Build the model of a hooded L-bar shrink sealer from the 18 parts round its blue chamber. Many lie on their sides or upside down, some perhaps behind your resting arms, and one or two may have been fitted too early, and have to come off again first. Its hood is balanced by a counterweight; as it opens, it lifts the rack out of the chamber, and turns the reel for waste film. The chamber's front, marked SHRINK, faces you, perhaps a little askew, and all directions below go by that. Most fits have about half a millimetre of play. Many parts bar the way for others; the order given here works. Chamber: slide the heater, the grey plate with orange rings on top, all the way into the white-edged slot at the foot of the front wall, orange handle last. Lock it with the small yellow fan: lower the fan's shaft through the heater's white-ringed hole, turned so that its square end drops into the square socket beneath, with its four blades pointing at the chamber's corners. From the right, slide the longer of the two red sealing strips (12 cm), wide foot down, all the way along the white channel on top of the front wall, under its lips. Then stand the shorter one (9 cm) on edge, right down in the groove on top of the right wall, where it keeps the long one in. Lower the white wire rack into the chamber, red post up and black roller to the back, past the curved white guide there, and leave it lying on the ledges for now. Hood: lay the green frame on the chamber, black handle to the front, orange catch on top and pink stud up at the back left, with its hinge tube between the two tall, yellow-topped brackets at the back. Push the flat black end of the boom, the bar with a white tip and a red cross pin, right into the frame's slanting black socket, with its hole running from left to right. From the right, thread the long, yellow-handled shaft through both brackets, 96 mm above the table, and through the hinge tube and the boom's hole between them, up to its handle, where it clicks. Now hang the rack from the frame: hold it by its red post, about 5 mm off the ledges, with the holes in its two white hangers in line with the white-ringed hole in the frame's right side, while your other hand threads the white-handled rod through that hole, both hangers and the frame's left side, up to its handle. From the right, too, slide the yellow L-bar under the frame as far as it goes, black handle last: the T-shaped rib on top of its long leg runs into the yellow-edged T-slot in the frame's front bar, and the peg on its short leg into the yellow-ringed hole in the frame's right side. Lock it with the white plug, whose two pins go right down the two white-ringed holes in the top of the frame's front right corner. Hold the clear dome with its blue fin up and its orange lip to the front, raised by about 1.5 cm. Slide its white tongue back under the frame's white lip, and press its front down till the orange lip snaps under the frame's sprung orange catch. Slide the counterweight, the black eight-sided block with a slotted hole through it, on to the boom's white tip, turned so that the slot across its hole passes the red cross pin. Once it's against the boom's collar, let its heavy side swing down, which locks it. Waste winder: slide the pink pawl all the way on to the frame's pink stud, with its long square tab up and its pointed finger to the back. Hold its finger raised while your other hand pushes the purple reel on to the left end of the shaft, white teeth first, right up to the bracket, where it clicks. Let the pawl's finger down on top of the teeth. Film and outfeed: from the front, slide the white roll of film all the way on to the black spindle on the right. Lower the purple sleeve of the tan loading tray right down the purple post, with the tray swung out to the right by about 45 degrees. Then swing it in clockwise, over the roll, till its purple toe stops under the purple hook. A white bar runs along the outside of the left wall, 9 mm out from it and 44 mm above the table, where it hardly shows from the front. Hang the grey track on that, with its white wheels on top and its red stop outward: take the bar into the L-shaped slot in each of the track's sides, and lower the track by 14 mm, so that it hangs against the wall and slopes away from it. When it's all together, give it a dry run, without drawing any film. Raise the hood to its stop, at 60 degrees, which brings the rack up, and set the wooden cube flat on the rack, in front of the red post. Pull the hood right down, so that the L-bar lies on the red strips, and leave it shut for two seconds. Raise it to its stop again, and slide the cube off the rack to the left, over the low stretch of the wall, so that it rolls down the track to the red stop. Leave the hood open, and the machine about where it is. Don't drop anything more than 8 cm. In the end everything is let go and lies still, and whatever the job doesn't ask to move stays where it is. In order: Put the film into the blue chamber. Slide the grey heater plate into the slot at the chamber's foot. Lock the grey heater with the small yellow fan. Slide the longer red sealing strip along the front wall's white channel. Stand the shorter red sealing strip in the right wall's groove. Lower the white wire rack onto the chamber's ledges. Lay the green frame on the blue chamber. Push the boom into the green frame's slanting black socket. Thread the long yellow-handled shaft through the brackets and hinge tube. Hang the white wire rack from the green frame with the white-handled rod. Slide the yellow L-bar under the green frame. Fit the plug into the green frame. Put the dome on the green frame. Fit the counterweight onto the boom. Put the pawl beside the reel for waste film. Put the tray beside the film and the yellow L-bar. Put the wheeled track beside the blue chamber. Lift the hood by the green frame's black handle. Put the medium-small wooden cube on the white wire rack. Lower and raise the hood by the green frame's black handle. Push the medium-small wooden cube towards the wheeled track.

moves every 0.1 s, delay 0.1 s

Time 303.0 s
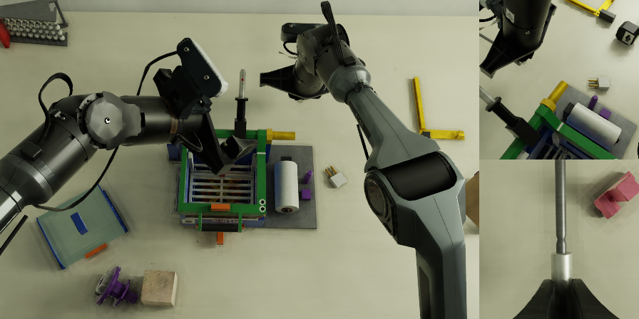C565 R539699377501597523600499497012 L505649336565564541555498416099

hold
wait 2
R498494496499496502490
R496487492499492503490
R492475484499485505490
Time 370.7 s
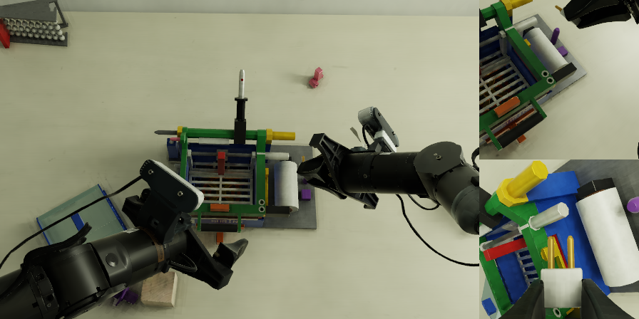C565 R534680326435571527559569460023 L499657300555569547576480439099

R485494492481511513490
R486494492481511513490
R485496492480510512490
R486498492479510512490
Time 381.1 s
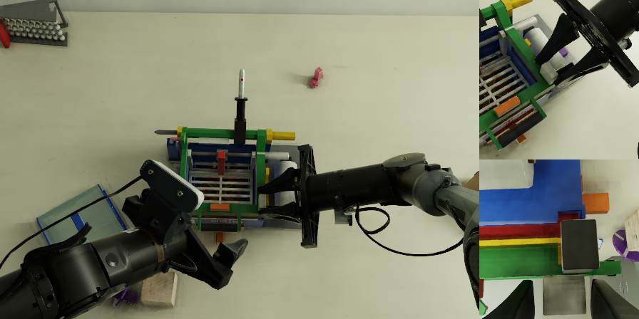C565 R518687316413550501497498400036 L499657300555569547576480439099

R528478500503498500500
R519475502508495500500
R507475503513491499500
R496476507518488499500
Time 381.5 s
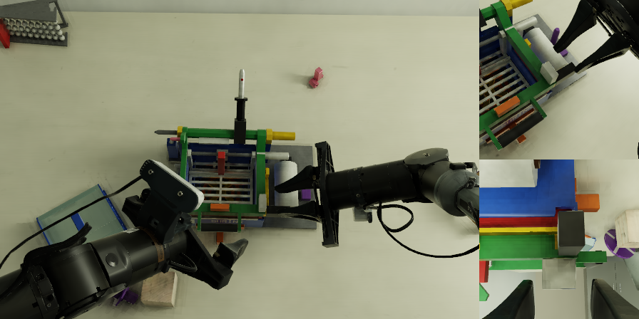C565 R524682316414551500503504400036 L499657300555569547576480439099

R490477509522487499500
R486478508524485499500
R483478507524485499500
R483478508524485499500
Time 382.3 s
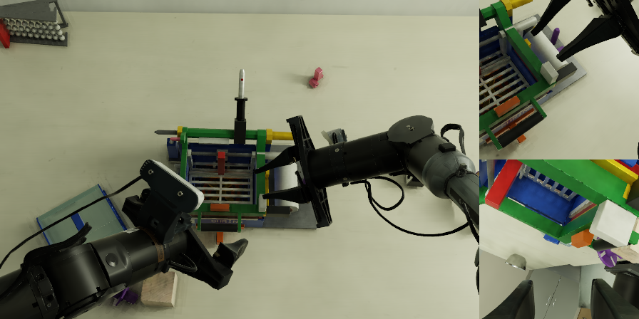C565 R515673320416553496532544416036 L499657300555569547576480439099

R482480513526487500500
R482481513525487500500
R482483514525487500500
R482484515525487500500
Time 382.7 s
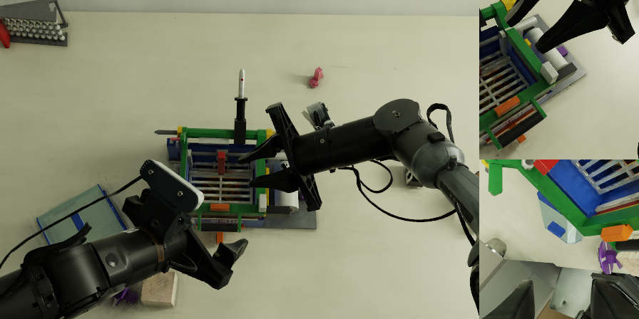C565 R509667323416554496544563436036 L499657300555569547576480439099

R482486516525487500500
R482487517525487500500
R482487518525487500500
R482488519525488500505
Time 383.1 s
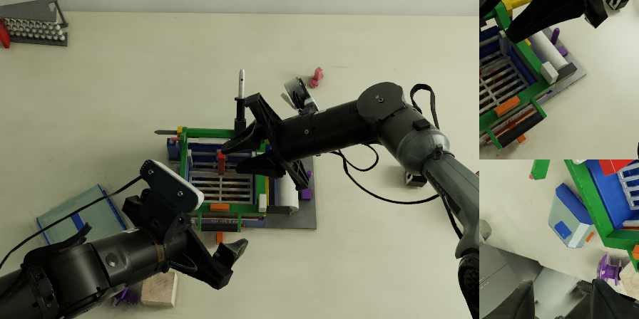C565 R503664328417555496553577464037 L499657300555569547576480439099

R482488519525488500505
R482489520525488500500
R482490520525488500500
R483490520525488500500
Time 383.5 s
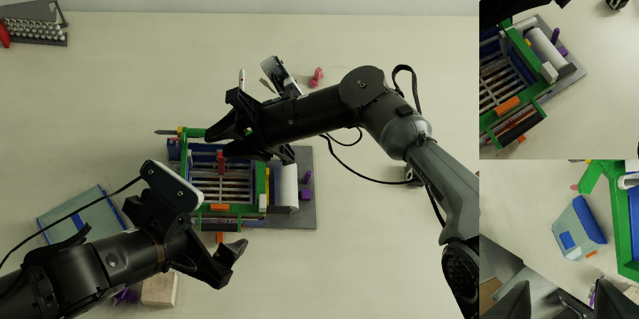C565 R497662333417556496556582491040 L499657300555569547576480439099

R483490520525488500500
R484490520526488500500
R484490519526488500500
R484491518526488500505
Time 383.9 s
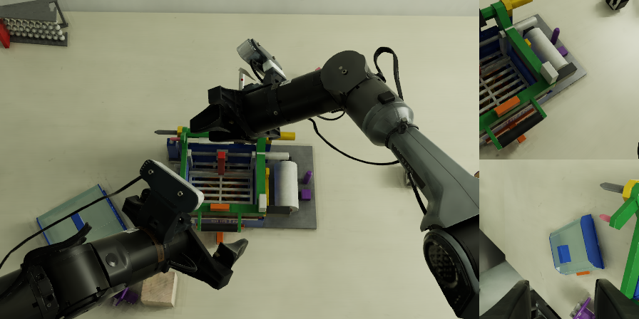C565 R492661337418557497555581520041 L499657300555569547576480439099

R484491517526488500505
R483491516526488500500
R483490515526488500500
R483490513525488500500
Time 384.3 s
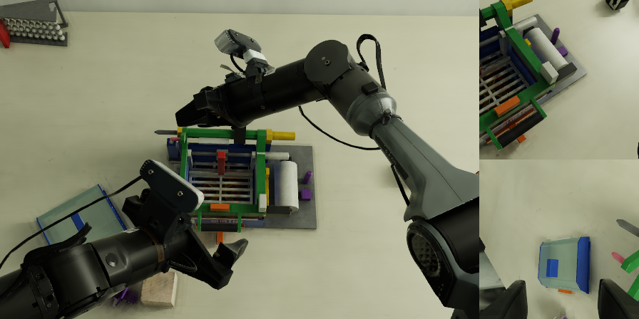C565 R488660341418558499551574544045 L499657300555569547576480439099

R483490512525488500500
R482491510525487499500
R481492508525487499500
R481494505525486500505
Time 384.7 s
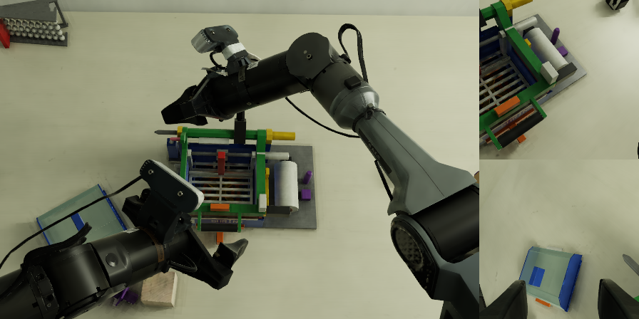C565 R482660343419559499543560567045 L499657300555569547576480439099

R480495504525486500505
R479497502524486500500
R478498500524485500500
R477501497523484499500
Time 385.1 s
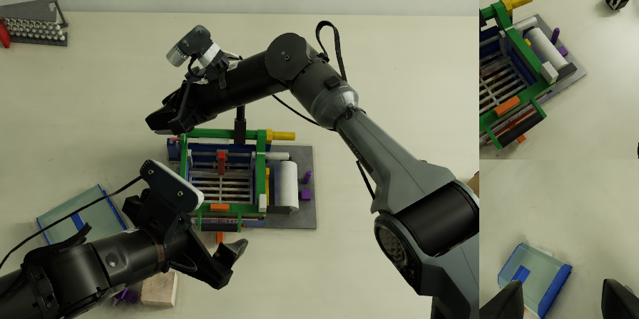C565 R475662342420560498528540587049 L499657300555569547576480439099

R476504495522484499500
R475508491521483499505
R475511489521483499505
R474515486520482499500
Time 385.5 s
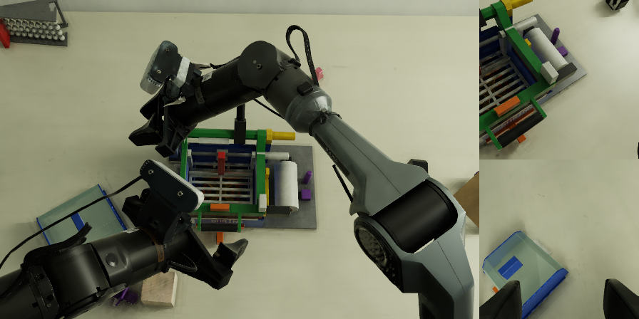C565 R468666338423563494512524596053 L499657300555569547576480439099

R474518484519481499500
R481510490513487500500
R483512489512488500500
R482514486512486500500
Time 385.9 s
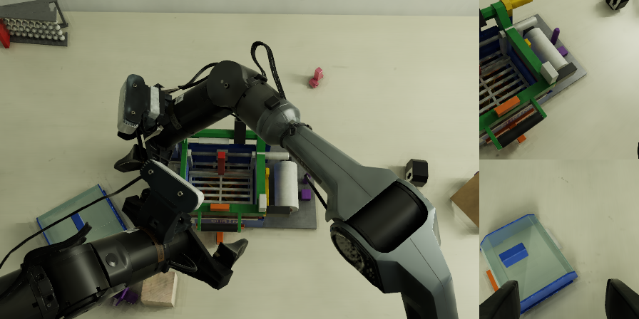C565 R461674332426566487493511599054 L499657300555569547576480439099

R484512488511488501500
R483516484510487500500
R483517482510486500500
R484517483510486500500
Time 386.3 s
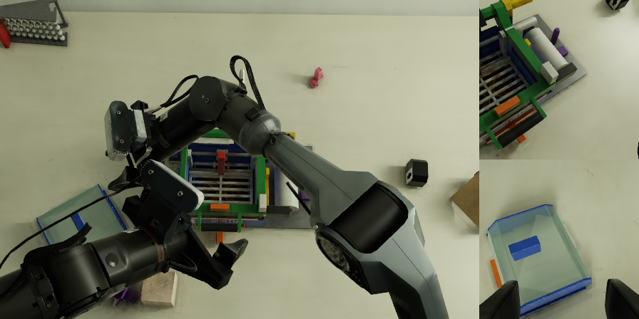C565 R456681326430569481478504597054 L499657300555569547576480439099

R488509489508491501500
R491506492506492501500
R492504493506493501500
R492505493505493501500
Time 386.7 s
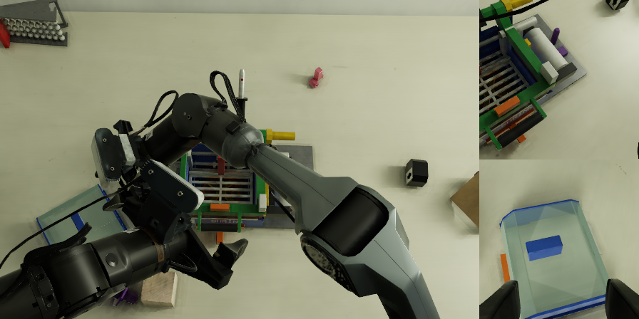C565 R453687321433571477466499594054 L499657300555569547576480439099

R493504494505494501500
R493502494505495502500
R493500496504496502500
R494499496504496502500
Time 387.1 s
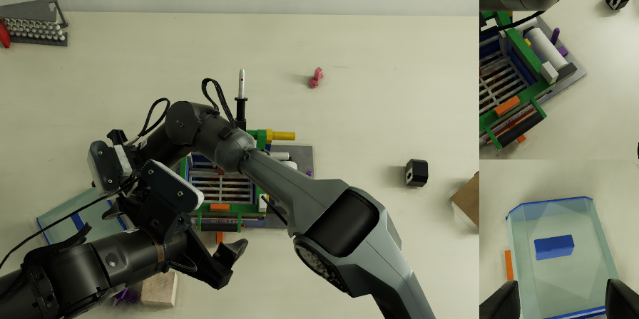C565 R452690318435572475461496592054 L499657300555569547576480439099

R494501496503497501500
R494500497504497501500
R495499498503497502500
R496497501503498502500
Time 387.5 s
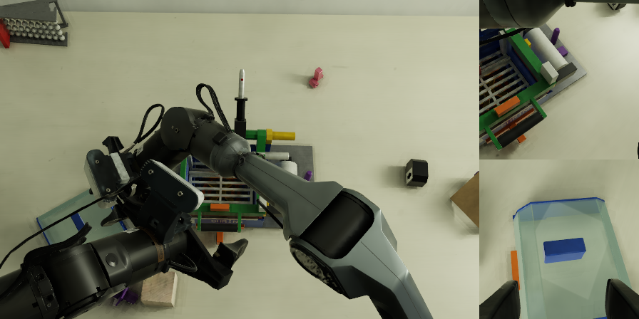C565 R451692316436572474458496591054 L499657300555569547576480439099

R496495503503499502500
R496493503502500502500
R496492503502500502500
R496492503502500502500
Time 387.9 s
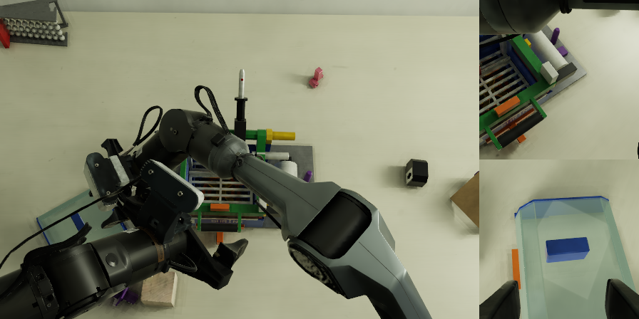C565 R451692316436572474457495590054 L499657300555569547576480439099

R497494502
R498496501
R499498500
R499498500
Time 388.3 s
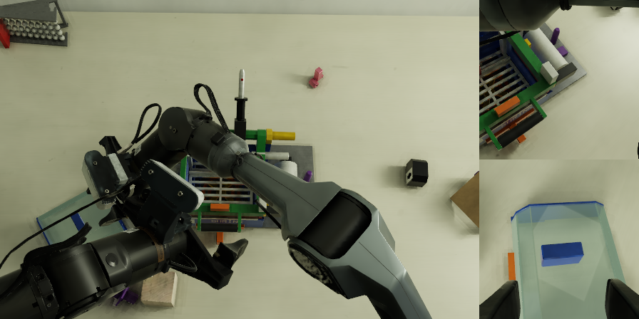C565 R450691316435572474457494590054 L499657300555569547576480439099

R500498501
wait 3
R494503499501501501500
R488507497
R481513494
R477519493500502501500
R480521493
R484520495
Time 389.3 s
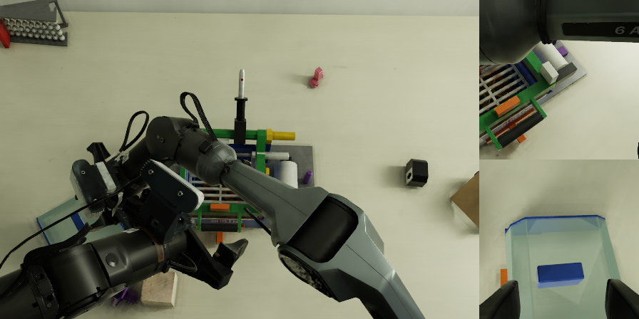C565 R444696314435572475456491589054 L499657300555569547576480439099

R487515497
R489512498
R492508499498502500488
R495506500498502500488
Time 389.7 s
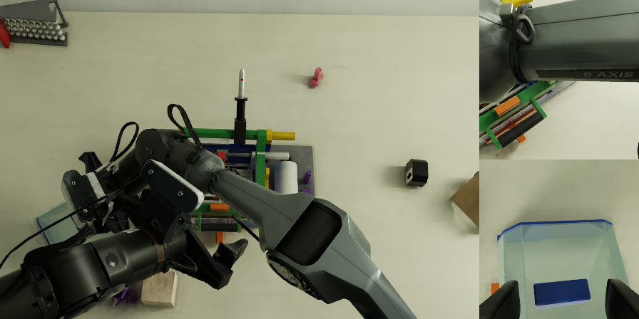C565 R441699313435572476456490589046 L499657300555569547576480439099

R498504500498502500493
R499503500
R499503500
R499503500
R499503500499502499490
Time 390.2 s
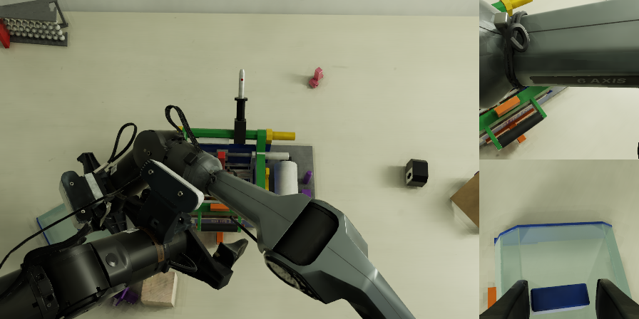C565 R440699313434572476457491590042 L499657300555569547576480439099

R499503500499501499490
R500502500499501500495
hold
R501502500
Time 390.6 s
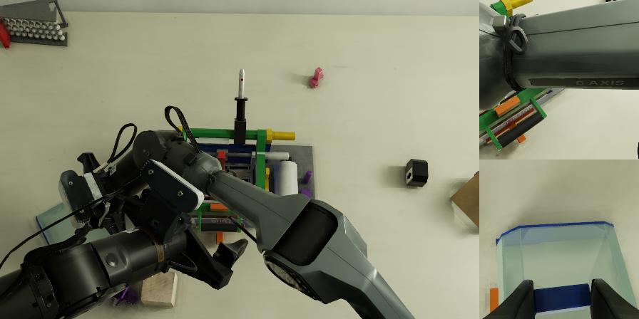C565 R440699313434571476458491590036 L499657300555569547576480439099

R501502500
R501502500500500499465
R501502500
R501502500500500499466
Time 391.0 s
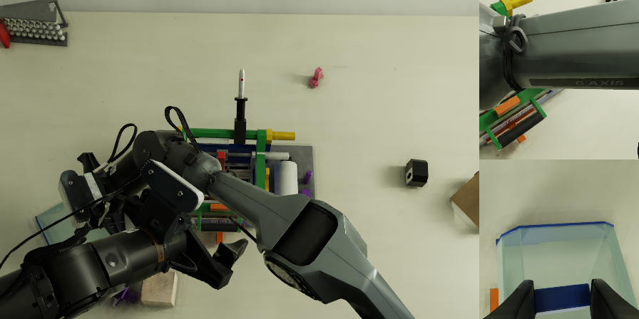C565 R440699313434571476458492590035 L499657300555569547576480439099

R501502500500500499466
R501501500500500499466
R501492499
R501482498
R502470498500499500490
R502458499
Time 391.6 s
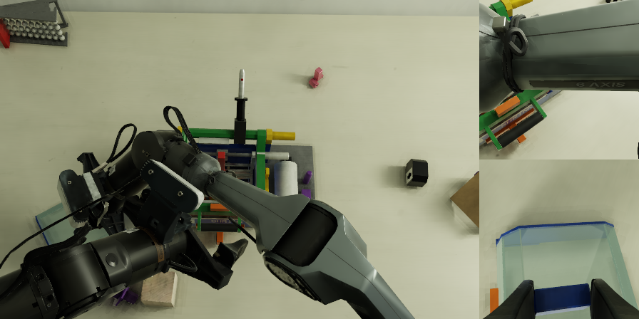C565 R440698313436573476459494591035 L499657300555569547576480439099

R501460499501498502490
R499466499502498503490
R498474500502498503490
R499480500502498503490
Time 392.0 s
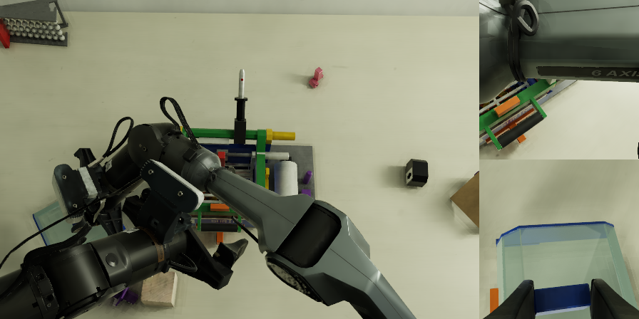C565 R440693312436573475459494591035 L499657300555569547576480439099

R499481500502499503490
R499483500502499503490
R499484500502499502490
R499489500
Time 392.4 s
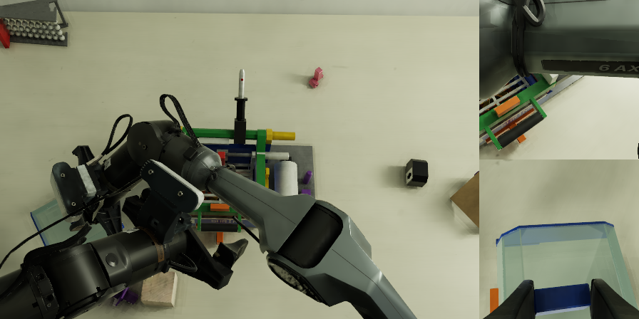C565 R440691312435572476458493591035 L499657300555569547576480439099

R499494500
R500497500
hold
hold
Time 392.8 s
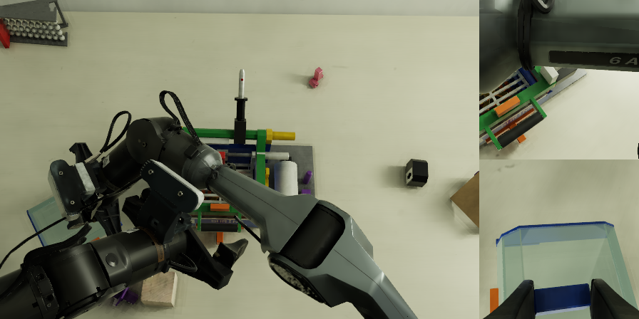C565 R440689312435572476458492590035 L499657300555569547576480439099

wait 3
R503493511502503501490
R505486523504507502490
R513471537507512504490
R520459549509516505490
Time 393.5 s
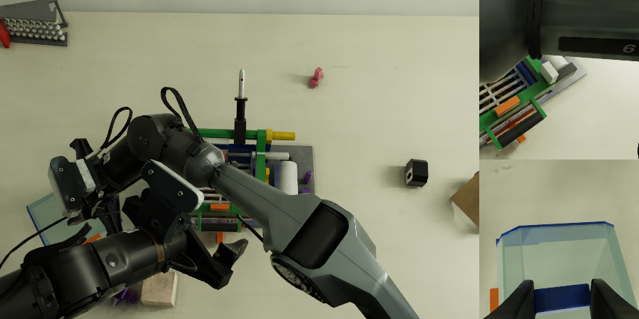C565 R441685316433572480460489591035 L499657300555569547576480439099

R526451552510517506490
R530448550510517506490
R536449543508516505490
R539450538506516504490
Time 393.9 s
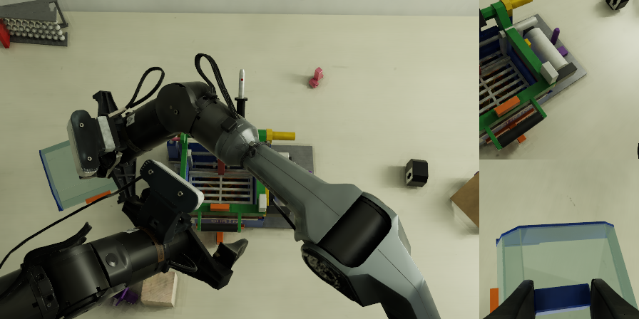C565 R452665331427568501479476595035 L499657300555569547576480439099

R545452531504516504490
R549454527503516504490
R549466518499514504490
R546477511496512504490
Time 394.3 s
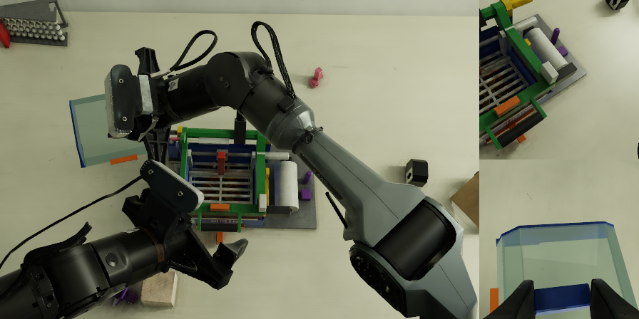C565 R466650337426566513492473596035 L499657300555569547576480439099

R543485505494511504490
R528492504495508503490
R526503498492508503490
R528513493488507503490
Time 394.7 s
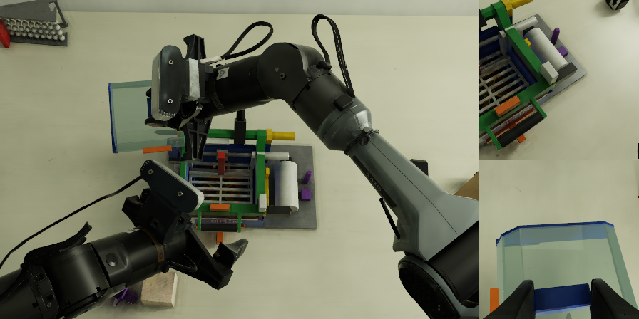C565 R478646337426565515501478598035 L499657300555569547576480439099

R532520489485508502490
R533524490486508501490
R532526488488506499490
R530528487489505498490
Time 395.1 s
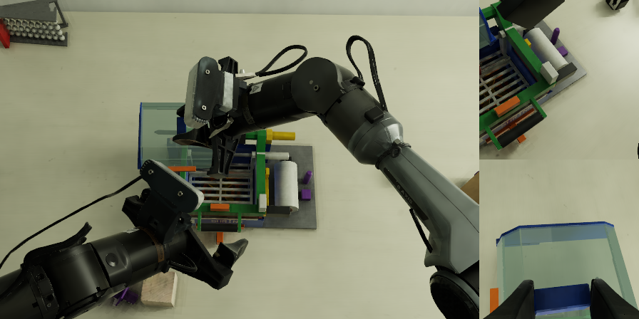C565 R490655331427567510510496599035 L499657300555569547576480439099

R522523491492504498490
R520522492493503498490
R519521493495503497490
R518521494495503497490
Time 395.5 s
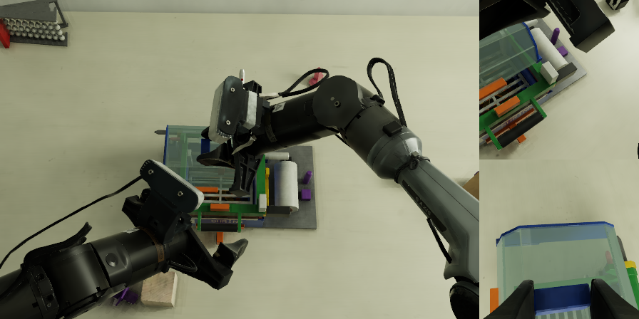C565 R497661327429570507514503599035 L499657300555569547576480439099

R516519496496503497490
R513516498497503498490
R508515501
R504514504
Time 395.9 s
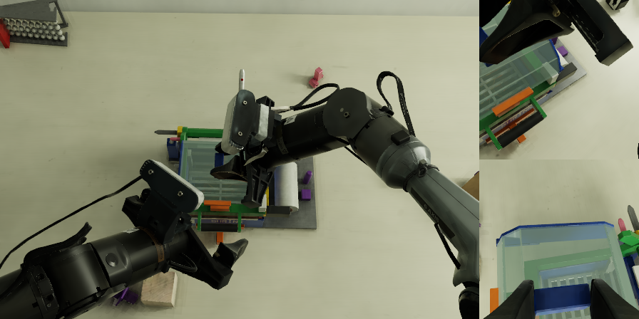C565 R500665325431572506515507599035 L499657300555569547576480439099

R501513506
R501513506
R501515506
R501517506499503499490
